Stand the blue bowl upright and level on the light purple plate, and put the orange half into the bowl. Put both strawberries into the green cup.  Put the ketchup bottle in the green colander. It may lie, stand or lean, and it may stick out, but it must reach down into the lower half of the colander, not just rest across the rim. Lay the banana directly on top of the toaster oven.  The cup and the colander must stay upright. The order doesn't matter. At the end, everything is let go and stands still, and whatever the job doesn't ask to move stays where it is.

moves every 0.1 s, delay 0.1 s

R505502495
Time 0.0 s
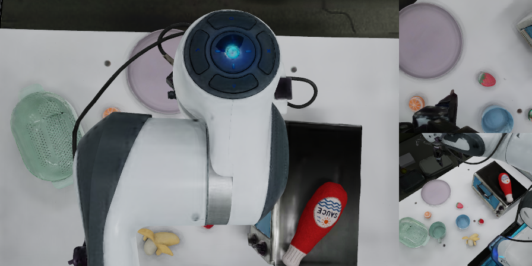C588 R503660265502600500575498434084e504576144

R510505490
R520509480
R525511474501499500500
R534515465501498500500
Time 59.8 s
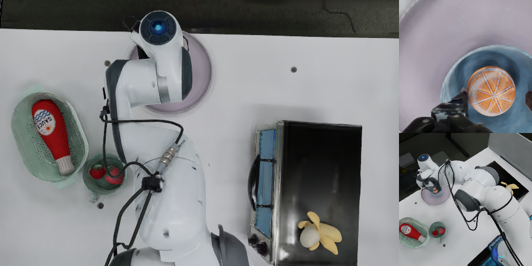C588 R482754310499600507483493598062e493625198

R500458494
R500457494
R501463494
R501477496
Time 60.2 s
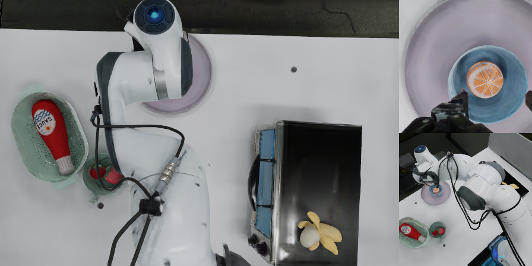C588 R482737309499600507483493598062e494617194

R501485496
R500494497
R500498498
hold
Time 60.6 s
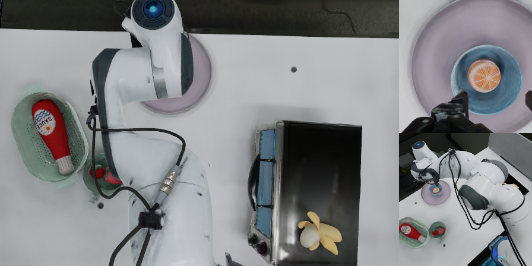C588 R482733308499600507483493598062e494614193

hold
hold
hold
hold
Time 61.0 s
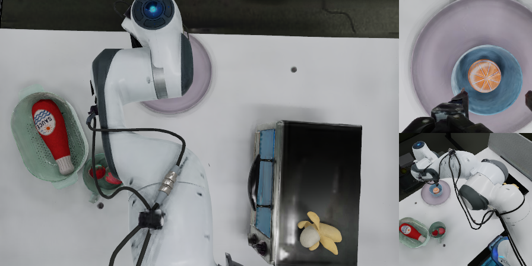C588 R482733308499600507483493598062e494614193

hold
hold
hold
hold
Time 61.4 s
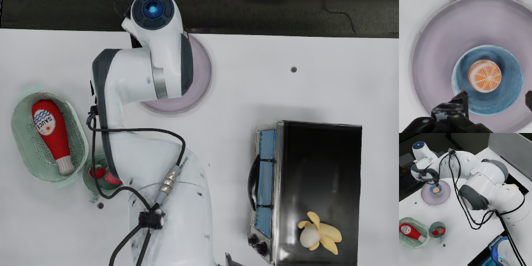C588 R482733308499600507483493598062e494614193

hold
hold
hold
hold
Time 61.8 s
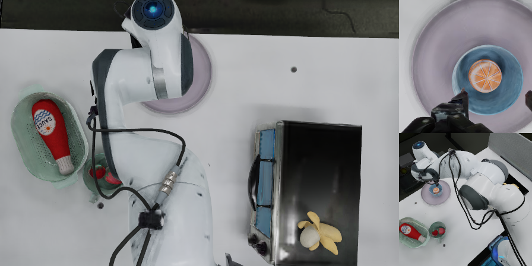C588 R482733308499600507483493598062e494614193

done
